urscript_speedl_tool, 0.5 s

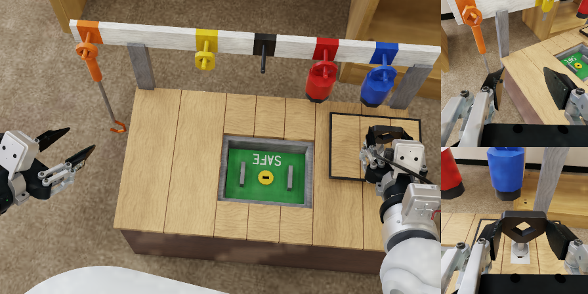R 281 870 401, 8 42 90, 100 0 -8, 52. L -220 793 349, 52 50 69, 80 0 -60, 51. Camera 1184, 0 92 39, 100 0 0

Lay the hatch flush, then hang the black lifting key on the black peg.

speedl(in_tool([0.036, -0.028, -0.027, -0.01, 0.00, 0.00]), a=5) # right
rq_move(227) # right
speedl(in_tool([0.000, 0.000, 0.000, 0.00, 0.00, 0.00]), a=5) # left
rq_move(120) # left
